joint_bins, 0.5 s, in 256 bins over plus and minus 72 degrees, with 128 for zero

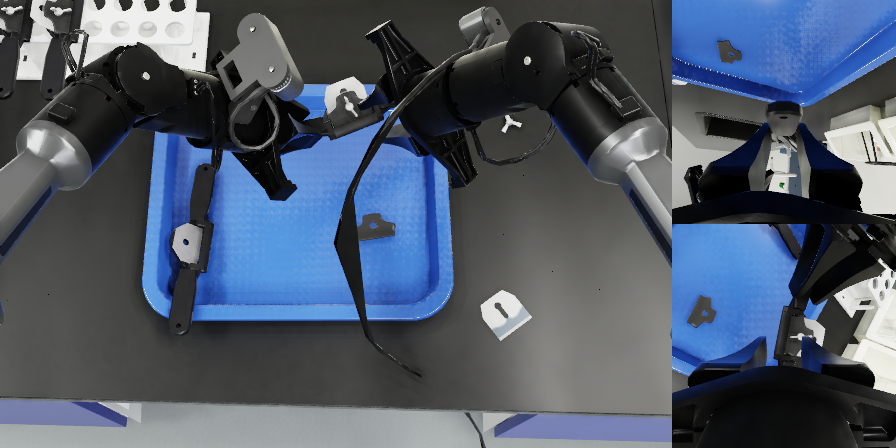R joints 25 106 -87 31 55 60, 368 -42 160, 21 55 -81, 68 51 52, 31. L joints -22 106 -75 -46 44 69, 372 37 130, 25 -68 -69, 91 41 -8, 23. Camera -3 0 846, 35 0 -94, 1 -100 0

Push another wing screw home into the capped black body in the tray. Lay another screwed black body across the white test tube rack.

129 121 142 116 132 102 92 134 120 138 133 117 116 0
